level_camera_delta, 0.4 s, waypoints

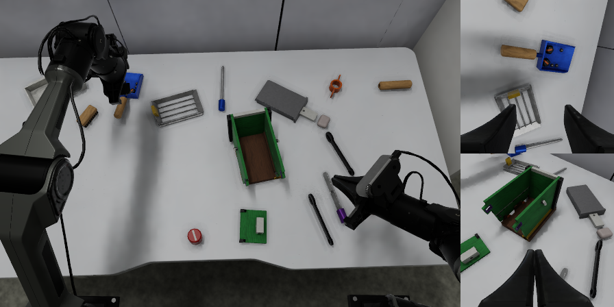R 210 698 242, -63 52 57, 67 1 74, 0. L -246 702 490, 4 94 33, -10 -32 94, 50. Camera 853, -1 92 40, 100 1 0

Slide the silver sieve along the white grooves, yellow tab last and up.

R501503496500500498500 L511552490484495472500
